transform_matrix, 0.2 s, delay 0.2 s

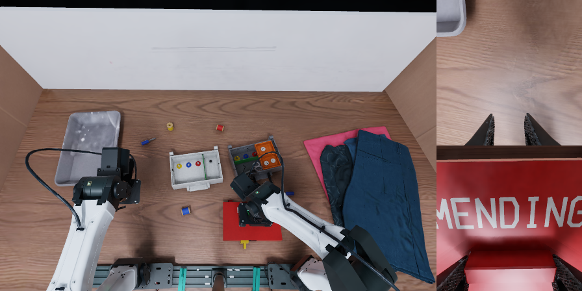R 170 -108 51, -7 -1 -100, 0 -100 1, 56. L 232 296 172, 24 23 -94, 6 -97 -23, 21. Camera 41 18 876, 45 -1 -89, 0 -100 1
right matrix: 0.997 -0.004 -0.072 0.170 -0.005 -1.000 -0.006 -0.108 -0.072 0.006 -0.997 0.051; gripper: 0.056
left matrix: 0.969 0.057 0.240 0.232 -0.001 -0.972 0.235 0.296 0.247 -0.228 -0.942 0.172; gripper: 0.021

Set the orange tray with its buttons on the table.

right matrix: 0.999 -0.004 -0.046 0.173 -0.004 -1.000 0.008 -0.107 -0.046 -0.007 -0.999 0.060; gripper: 0.080
left matrix: 0.969 0.057 0.241 0.232 -0.002 -0.972 0.236 0.296 0.247 -0.229 -0.941 0.172
